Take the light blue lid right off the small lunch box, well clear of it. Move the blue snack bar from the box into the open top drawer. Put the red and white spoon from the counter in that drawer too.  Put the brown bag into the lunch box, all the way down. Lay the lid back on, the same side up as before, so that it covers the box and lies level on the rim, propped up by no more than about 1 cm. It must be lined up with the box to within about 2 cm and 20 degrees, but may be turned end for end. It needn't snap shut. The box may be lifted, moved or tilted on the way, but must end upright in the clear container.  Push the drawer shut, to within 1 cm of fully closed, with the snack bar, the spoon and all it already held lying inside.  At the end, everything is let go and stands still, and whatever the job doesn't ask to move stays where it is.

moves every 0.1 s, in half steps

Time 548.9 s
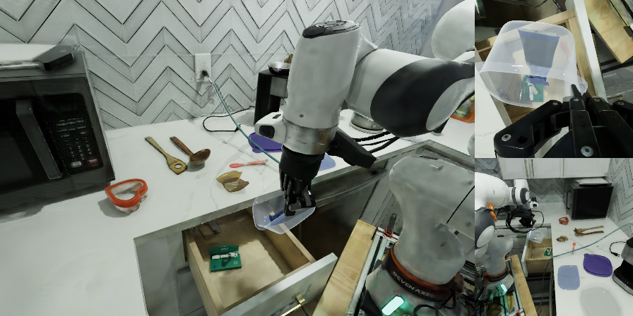C532 R532588340503600503516503401005e645505371

hold
R499498504
hold
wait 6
R501518508502488489495
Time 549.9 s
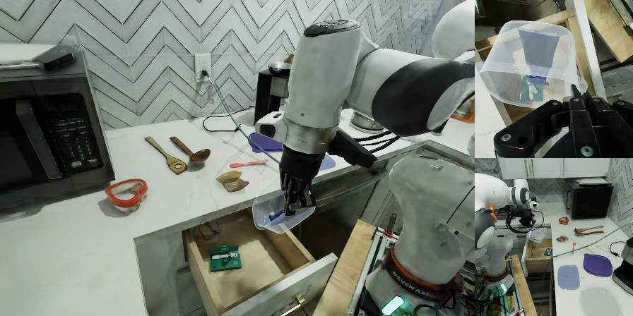C532 R532588340503600503516503401005e644504371

R501536514504474480495
R503550518507462471495
R501556517508456467495
R498558517511454464495
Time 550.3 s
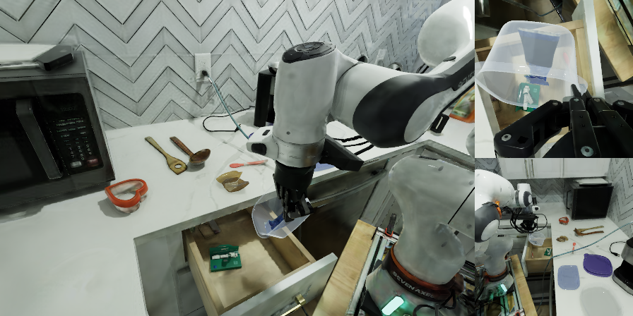C532 R533595342512599506531502405005e637501370

R497558519512454462495
R493568517513458461495
R490578518515460459495
R487560515512470468495
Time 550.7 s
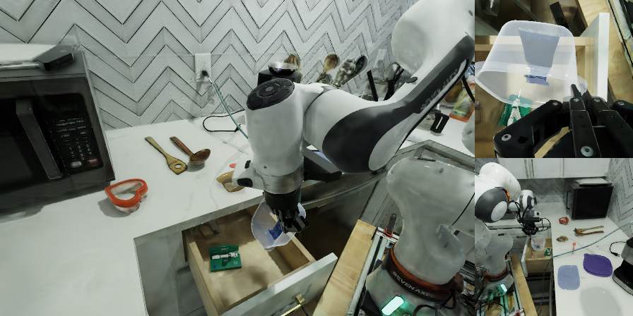C532 R534606344527595515549499413005e621494366

R482566511514478472495
R481572507511486475495
R485576502510490477495
R489584501510492477495
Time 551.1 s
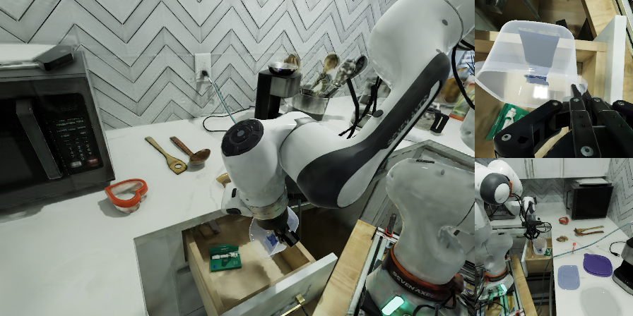C532 R533617345536591522555499416005e605489355

R492590501510494477495
R492574501509496481495
R492566506510498482495
R493558507510498482495
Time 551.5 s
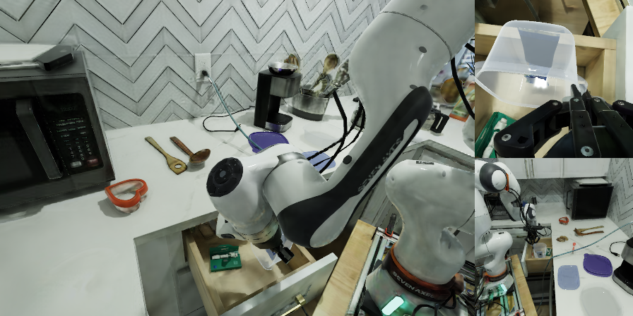C532 R534628345544586526556497417005e591487338

R496550507507498483495
R496546507507498483495
R495532503508498485495
R491518498508498485495
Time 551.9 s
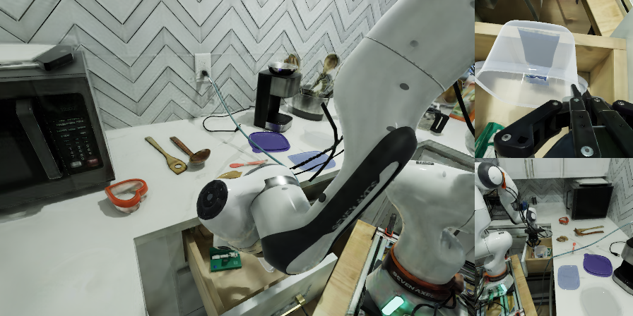C532 R535634347550581530555497417005e581490323

R488510492505498486495
R491504489503498484495
R494500489503500481495
R495498488503500481495
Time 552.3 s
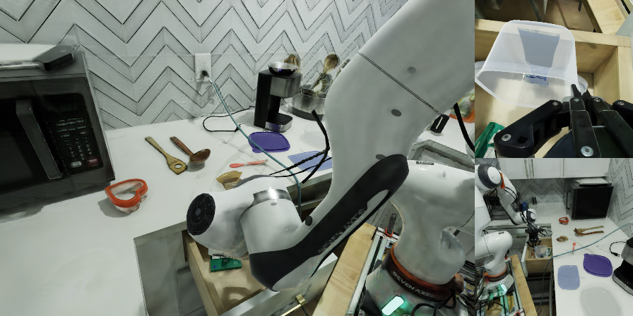C532 R533635347553577535556498418005e577493315

R493498486504502480495
R493498486504502480495
R492498485506502476495
R489500485505502473495
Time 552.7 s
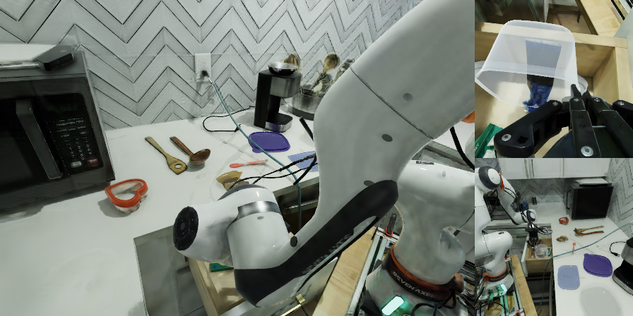C532 R532635347559571538556498418005e572497309

R485502481507504471495
R482504481509504468495
R479504479511504467495
R477506477509502465495
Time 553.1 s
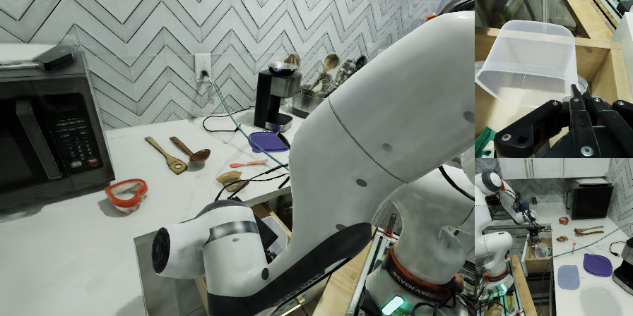C532 R530634346567561543556497417005e565504301

R483508480505502473495
R491508484500504482495
R498508485496504489495
R503504484494506492495
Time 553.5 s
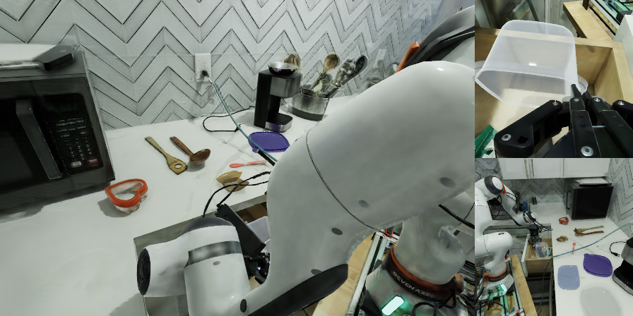C532 R527635346570554546557497418005e561511296

R506478481493506493495
R507454480490506494495
R505434483489506501495
R506420487488504508495
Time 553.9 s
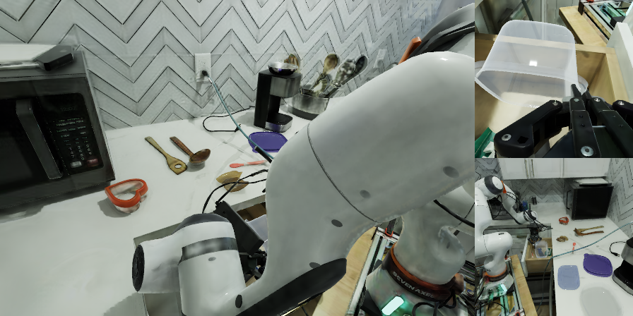C532 R527630345572553544555495416005e562509298

R514408493483502519495
R522402496479500527495
R538404493475502537495
R546412487473504543495
